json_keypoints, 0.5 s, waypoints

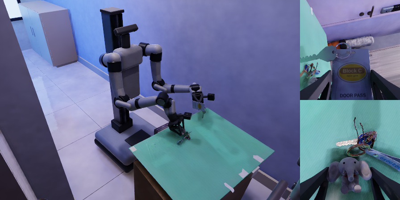R 598 -62 27, 49 22 -84, 40 -92 0, 56. L 603 95 141, 67 -74 12, -20 -2 98, 53. Base. Camera 1148 -868 907, -59 58 -56, 70 71 0
{"right": {"points": [539.0, -87.6, 127.9, 582.7, -26.9, 26.6, 613.3, -96.7, 26.7]}, "left": {"points": [522.8, 183.2, 126.7, 595.4, 93.8, 176.5, 609.9, 95.6, 105.3]}, "base": [0.0, 0.0, 0.000]}

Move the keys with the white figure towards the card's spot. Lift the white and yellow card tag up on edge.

{"right": {"points": [538.6, -87.2, 127.4, 583.5, -29.2, 26.2, 611.9, -93.5, 26.3]}, "left": {"points": [523.1, 181.9, 127.9, 595.7, 92.8, 175.7, 609.4, 93.8, 111.0]}, "base": [0.0, -0.1, 0.000]}
